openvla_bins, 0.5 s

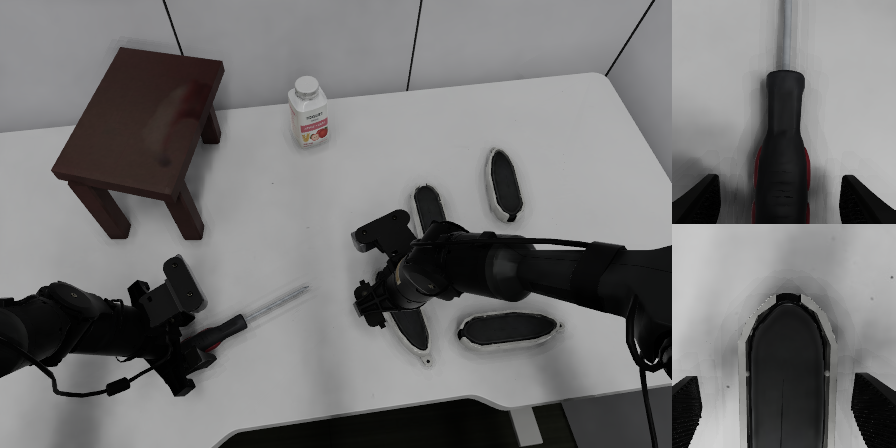R 83 102 706, -11 31 95, 90 -37 22, 78. L -192 158 677, 38 28 88, 53 72 -46, 62. Camera 693, 0 -52 -86

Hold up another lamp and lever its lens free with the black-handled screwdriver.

128 131 135 128 128 128 200 130 131 135 128 128 129 157
